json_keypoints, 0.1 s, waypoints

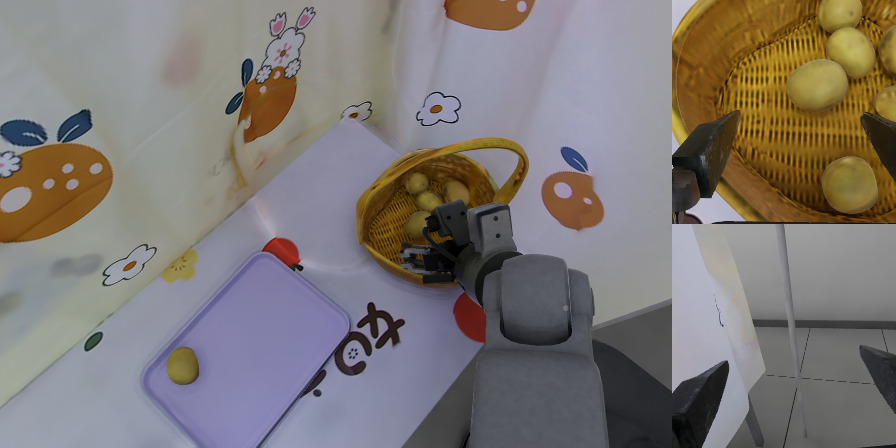R 424 -335 203, 93 26 -28, 26 -96 -1, 88. L 531 91 90, 53 -28 -80, -48 -87 -1, 79. Camera 449 386 753, 28 -29 -91, -72 -69 -1
{"right": {"points": [313.0, -365.5, 236.0, 409.8, -282.6, 203.2, 438.3, -387.0, 201.9]}, "left": {"points": [467.5, 124.5, 185.6, 506.9, 47.3, 88.9, 554.9, 134.1, 90.1]}}

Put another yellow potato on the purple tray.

{"left": {"points": [467.5, 114.5, 180.2, 507.6, 37.2, 83.7, 554.8, 125.3, 84.5]}}
